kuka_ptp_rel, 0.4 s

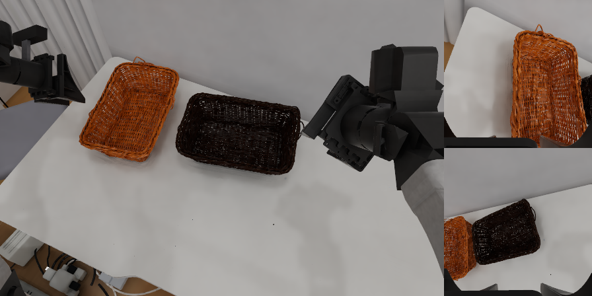R joints 23 109 107 -47 -4 36, 431 -77 328, 58 32 -75, -5 -90 -42, 56. L joints 35 131 103 -40 35 12, 447 502 146, 59 -29 -76, 13 -89 44, 57. Camera 91 -44 802, 48 20 -85, 38 -93 0

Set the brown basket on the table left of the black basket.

R: GRIP(55.8)
L: PTP_REL {A1 -0.07, A2 0.18, A3 0.25, A4 -0.26, A5 -0.19, A6 0.15}
L: GRIP(56.9)
